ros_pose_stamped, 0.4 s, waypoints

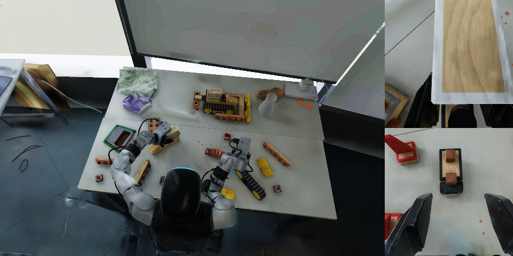R 344 -245 61, 66 -18 -73, -26 -97 1, 53. L 402 110 51, 43 -57 -70, -79 -61 2, 31. Camera -153 -39 1107, 51 3 -86, 7 -100 0
right_pose: {position: {x: 0.3443, y: -0.2454, z: 0.0610}, orientation: {x: 0.923, y: -0.119, z: 0.363, w: 0.053}}
right_gripper: {position: 0.0533}
left_pose: {position: {x: 0.4025, y: 0.1102, z: 0.0514}, orientation: {x: 0.830, y: -0.403, z: 0.342, w: 0.177}}
left_gripper: {position: 0.0314}

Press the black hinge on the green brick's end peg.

right_pose: {position: {x: 0.3479, y: -0.2391, z: 0.0650}, orientation: {x: 0.920, y: -0.110, z: 0.374, w: 0.047}}
right_gripper: {position: 0.0538}
left_pose: {position: {x: 0.4015, y: 0.1107, z: 0.0512}, orientation: {x: 0.830, y: -0.403, z: 0.343, w: 0.175}}
left_gripper: {position: 0.0000}
